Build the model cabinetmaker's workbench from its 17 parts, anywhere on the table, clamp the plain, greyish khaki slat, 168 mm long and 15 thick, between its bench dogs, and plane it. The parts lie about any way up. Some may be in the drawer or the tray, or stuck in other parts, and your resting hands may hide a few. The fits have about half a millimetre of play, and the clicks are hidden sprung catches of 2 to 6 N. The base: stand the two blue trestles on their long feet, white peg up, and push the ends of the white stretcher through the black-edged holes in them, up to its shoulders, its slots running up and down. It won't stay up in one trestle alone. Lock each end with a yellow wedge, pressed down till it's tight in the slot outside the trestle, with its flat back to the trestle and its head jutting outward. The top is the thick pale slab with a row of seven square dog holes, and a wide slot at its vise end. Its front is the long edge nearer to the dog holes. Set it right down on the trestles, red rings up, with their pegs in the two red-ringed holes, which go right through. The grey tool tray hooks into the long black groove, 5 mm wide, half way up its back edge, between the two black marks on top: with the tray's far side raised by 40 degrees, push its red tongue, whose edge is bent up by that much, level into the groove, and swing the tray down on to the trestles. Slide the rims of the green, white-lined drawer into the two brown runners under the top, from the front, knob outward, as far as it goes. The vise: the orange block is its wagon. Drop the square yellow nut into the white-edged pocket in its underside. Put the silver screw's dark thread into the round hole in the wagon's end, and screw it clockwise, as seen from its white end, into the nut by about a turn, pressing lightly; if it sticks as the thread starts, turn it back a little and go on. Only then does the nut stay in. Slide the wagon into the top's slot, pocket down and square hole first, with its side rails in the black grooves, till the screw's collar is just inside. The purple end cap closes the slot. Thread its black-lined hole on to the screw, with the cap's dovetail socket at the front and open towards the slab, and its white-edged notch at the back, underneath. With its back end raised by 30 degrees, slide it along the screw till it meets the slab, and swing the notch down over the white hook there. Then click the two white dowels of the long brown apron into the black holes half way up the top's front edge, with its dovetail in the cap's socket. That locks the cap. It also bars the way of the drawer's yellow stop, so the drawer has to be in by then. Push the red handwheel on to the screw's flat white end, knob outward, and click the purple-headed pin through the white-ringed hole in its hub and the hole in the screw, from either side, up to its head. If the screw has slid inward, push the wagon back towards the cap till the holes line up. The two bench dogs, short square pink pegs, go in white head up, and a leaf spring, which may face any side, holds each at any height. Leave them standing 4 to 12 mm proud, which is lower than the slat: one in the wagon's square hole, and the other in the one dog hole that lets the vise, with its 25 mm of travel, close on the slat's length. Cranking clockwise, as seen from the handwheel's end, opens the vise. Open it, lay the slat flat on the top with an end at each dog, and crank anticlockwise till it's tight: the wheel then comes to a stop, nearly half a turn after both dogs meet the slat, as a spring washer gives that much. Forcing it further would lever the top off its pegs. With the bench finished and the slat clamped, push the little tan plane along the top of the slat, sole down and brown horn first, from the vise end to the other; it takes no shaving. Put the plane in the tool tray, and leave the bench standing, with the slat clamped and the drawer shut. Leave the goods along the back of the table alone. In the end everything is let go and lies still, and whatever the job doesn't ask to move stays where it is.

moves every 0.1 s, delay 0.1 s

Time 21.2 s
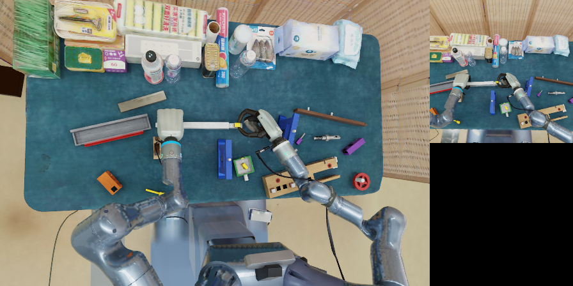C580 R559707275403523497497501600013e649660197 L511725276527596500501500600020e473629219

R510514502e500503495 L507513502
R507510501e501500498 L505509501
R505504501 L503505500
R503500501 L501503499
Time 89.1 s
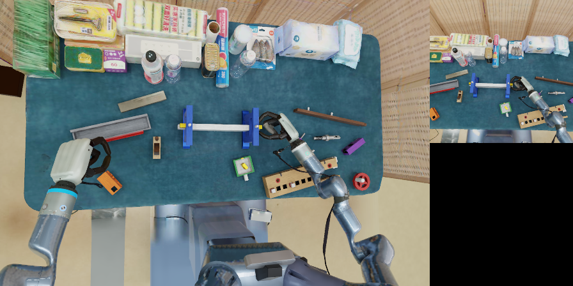C580 R580715274400504499500508600029e648669177 L463680250568573505488505599000e446589165

R501493500496503495500
R501493500497502494500
R501493499497502494500
R501496499498502497500
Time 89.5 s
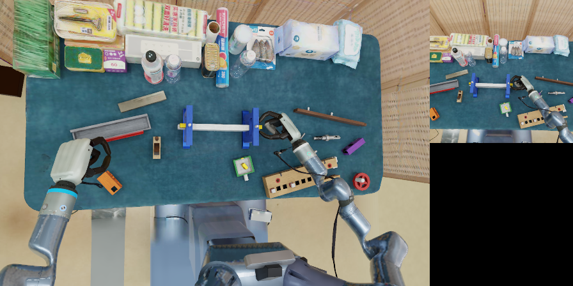C580 R580711274401512503505513599029e654664180 L463680250568573505488505599000e446589165

hold
hold
hold
hold
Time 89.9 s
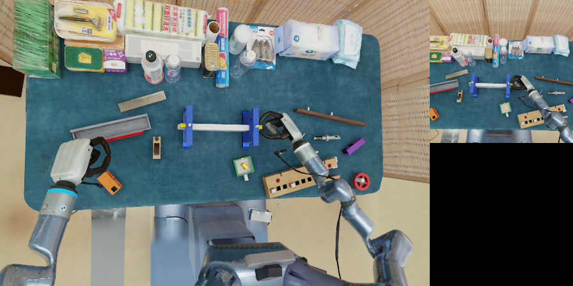C580 R580711274401512504505514599029e656663181 L463680250568573505488505599000e446589165

R500501500500500500468
R499501500500500499468
R499503500500500500493
R497504500
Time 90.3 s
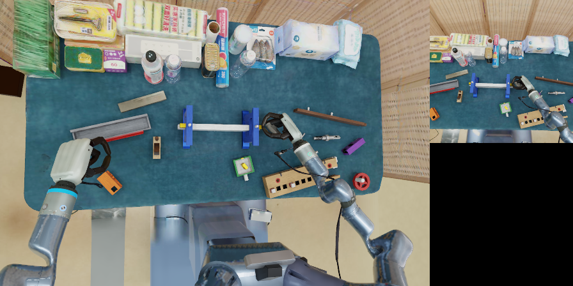C580 R580711274401513504506514599000e655663181 L463680250568573505488505599000e446589165

R498504500
R498503500
R499504500
R500504499
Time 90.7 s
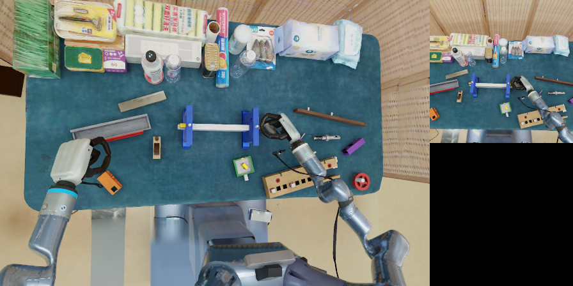C580 R579713274401512504506514599000e654664180 L463680250568573505488505599000e446589165

R502504498
R502505498
R502499500
R502493502
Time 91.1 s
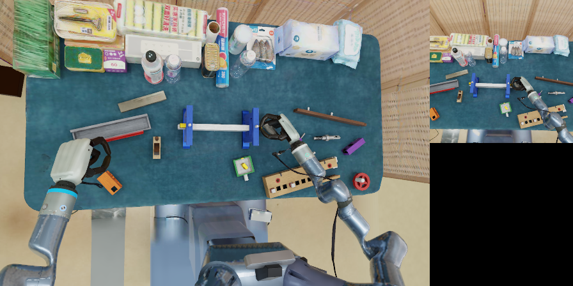C580 R579713273401512504505514599000e654665179 L463680250568573505488505599000e446589165

R502494502
R501497501
hold
hold
